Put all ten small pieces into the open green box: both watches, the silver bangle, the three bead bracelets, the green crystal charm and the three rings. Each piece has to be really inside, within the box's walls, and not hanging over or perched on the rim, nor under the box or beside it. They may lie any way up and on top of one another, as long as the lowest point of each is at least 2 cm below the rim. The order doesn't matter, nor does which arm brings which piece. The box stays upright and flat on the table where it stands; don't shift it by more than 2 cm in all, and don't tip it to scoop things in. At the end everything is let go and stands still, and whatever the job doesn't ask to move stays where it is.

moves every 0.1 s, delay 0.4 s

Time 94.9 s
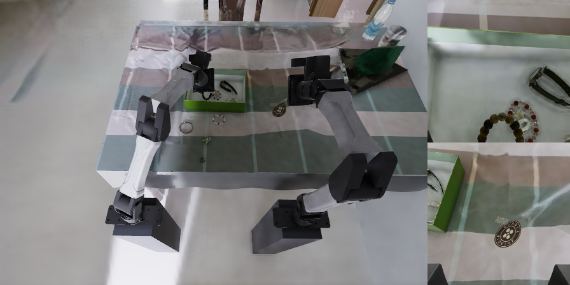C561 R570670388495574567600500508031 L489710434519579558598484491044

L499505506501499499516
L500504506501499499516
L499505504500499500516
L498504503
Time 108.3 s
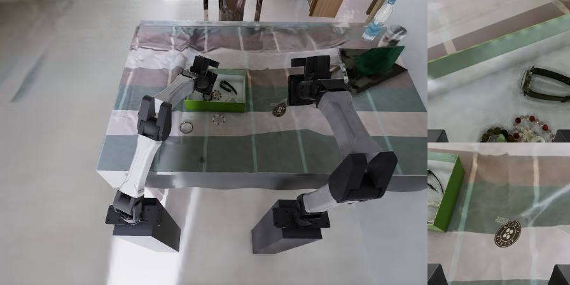C561 R570670388495574567600500508031 L490717442531573561589500454032

L500490498
L500480497501500500500
L500458490
L500434484504500499500
L504417470506501498500
L508411457506502498500
L516433439498513505500
L522461429491523512500
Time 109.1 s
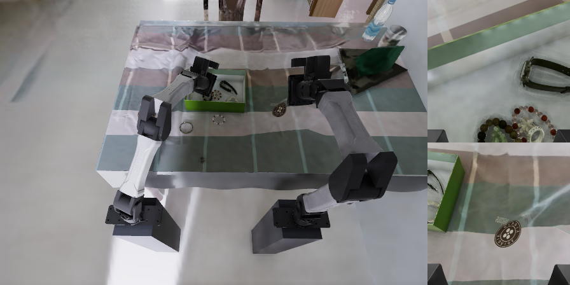C561 R570670388495574567600500508031 L489717439530576558589499454032

L523487433487532517500
L524495442488537516500
L526500457492536512500
L524514460492533511500
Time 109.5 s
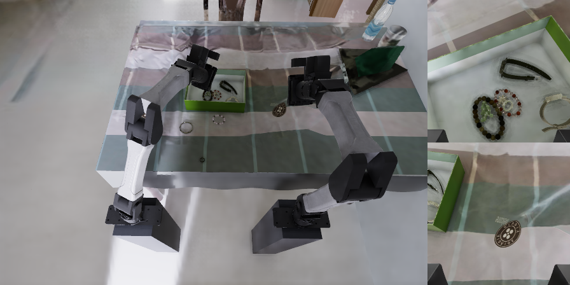C561 R570670388495574567600500508031 L489694424532578554586500449032

L520526469494525508500
L516529477497518505500
L509525486499511503500
L502520490499506503500
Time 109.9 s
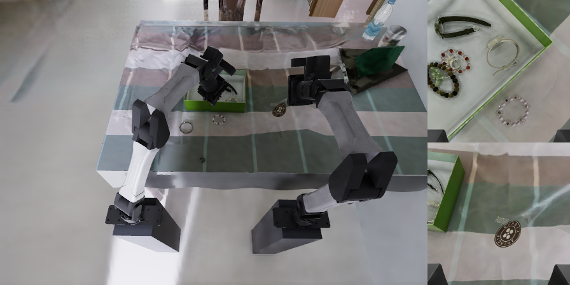C561 R570670388495574567600500508031 L495693402530592527565501424032

L502506495501504501500
L503498496502503500500
L503495496502503500500
L503493497502503500500
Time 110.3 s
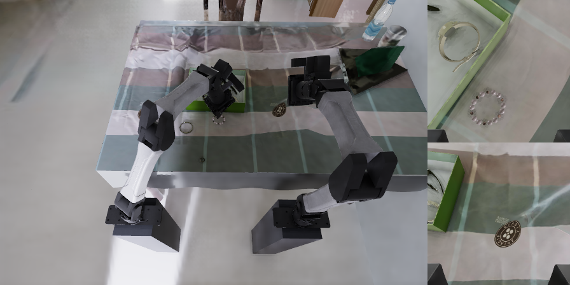C561 R570670388495574567600500508031 L499703396528594516552499415032

L503492497502503500500
L503491497502503500500
L503492497502503500500
L502492498502502499500
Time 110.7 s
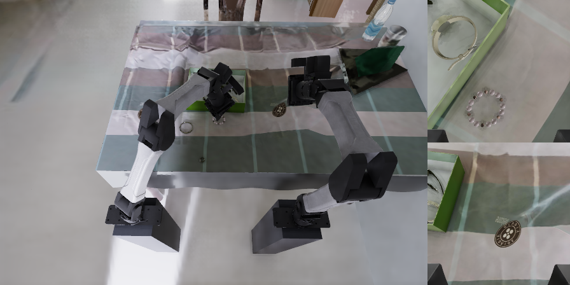C561 R570670388495574567600500508031 L499705395528595515552499415032

L500492499
L499494501
L500498501
hold
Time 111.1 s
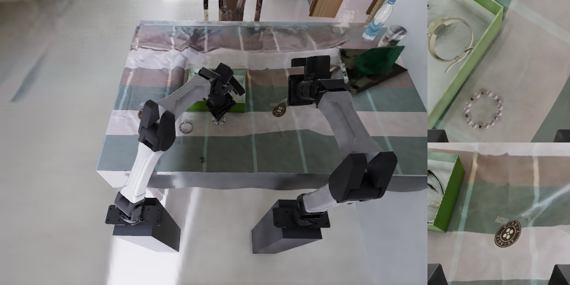C561 R570670388495574567600500508031 L500705395528595515550499413032

L499502501
L499502501
L499502501
L499502501
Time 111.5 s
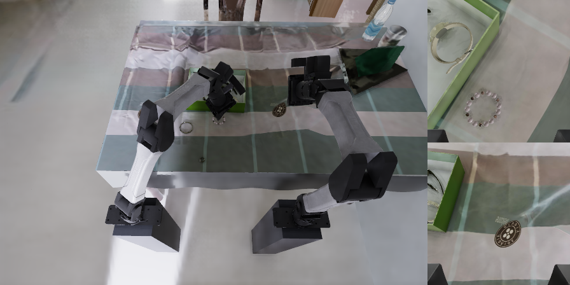C561 R570670388495574567600500508031 L500703394529594516549500413032

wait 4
L500508500499500501500
L501514499498500502500
L504526501
L508538503498500502500
L509546503497500503500
L508551500495500504500
L508546498496500504500
L508538498497500503500
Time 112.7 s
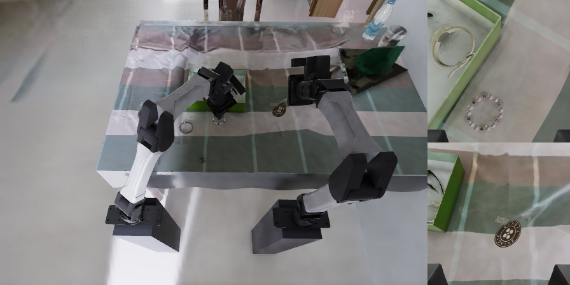C561 R570670388495574567600500508031 L501704396531593519549501413032

L507529497497500502500
L505525497497499502500
L503523496497499503500
L502521495497499503500
